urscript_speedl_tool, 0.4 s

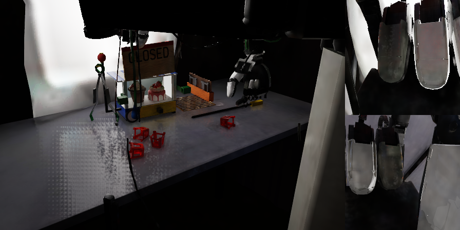R 209 318 903, -75 66 -5, -65 -75 -11, 26, tips 41 96 68, 43 44 73, 27 74 5, 41 73 -7, 56 69 -19. L -106 147 943, 57 77 30, -46 0 89, 4, tips 35 -88 70, 36 -58 72, 19 -74 13, 33 -75 -2, 47 -74 -14. Camera 412, 0 38 92, 100 0 0

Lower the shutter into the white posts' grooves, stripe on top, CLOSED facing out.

speedl(in_tool([-0.009, -0.026, -0.005, 0.04, 0.02, -0.13]), a=5) # right
rq_move(169) # right
set_thumb([0.000, 0.000, 0.000]) # right
set_index([0.000, 0.000, 0.000]) # right
set_middle([0.000, 0.000, 0.000]) # right
set_ring([0.000, 0.000, 0.000]) # right
set_little([0.000, 0.000, 0.000]) # right
speedl(in_tool([0.000, 0.000, 0.000, 0.00, 0.00, 0.00]), a=5) # left
rq_move(255) # left
set_thumb([0.000, 0.000, 0.000]) # left
set_index([0.000, 0.000, 0.000]) # left
set_middle([0.000, 0.000, 0.000]) # left
set_ring([0.000, 0.000, 0.000]) # left
set_little([0.000, 0.000, 0.000]) # left
